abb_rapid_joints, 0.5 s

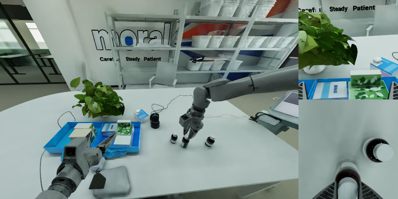R joints 70 -58 -141 -124 21 -32 55, 423 -241 114, 0 0 -100, 93 36 0, 30. L joints 127 -3 -9 -164 -4 16 -6, 354 265 231, 95 1 -33, 0 -100 -3, 119. Base. Camera 49 24 657, 83 -1 -55, 0 -100 1
T_ROB_R: MoveAbsJ [70.2,-57.9,-141.0,-123.7,20.7,-32.4,54.8], vmax, fine, tool0;
T_ROB_R: g_MoveTo 29.6;
T_ROB_L: MoveAbsJ [126.8,-3.4,-8.9,-163.8,-4.3,15.8,-5.8], vmax, fine, tool0;
T_ROB_L: g_MoveTo 119.0;
Set_base [0.0,0.0,0.0];

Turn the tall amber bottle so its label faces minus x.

T_ROB_R: MoveAbsJ [71.6,-58.4,-141.1,-124.3,20.7,-32.3,56.0], vmax, fine, tool0;
T_ROB_R: g_MoveTo 14.6;
